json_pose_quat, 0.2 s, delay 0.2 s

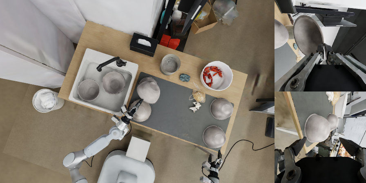R 493 -504 108, 83 -11 -54, 54 -6 84, 101. L 691 110 237, 89 -37 25, -24 7 97, 8. Camera 649 139 1324, 8 2 -100, 29 -96 1
{"right": {"position": [0.493, -0.504, 0.108], "rotation": [0.361, 0.659, 0.581, 0.313], "gripper": 0.101}, "left": {"position": [0.691, 0.110, 0.237], "rotation": [0.651, 0.515, 0.334, 0.447], "gripper": 0.008}}

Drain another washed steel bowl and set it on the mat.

{"right": {"rotation": [0.361, 0.659, 0.582, 0.313]}, "left": {"position": [0.730, -0.005, 0.216], "rotation": [0.625, 0.538, 0.361, 0.434], "gripper": 0.000}}
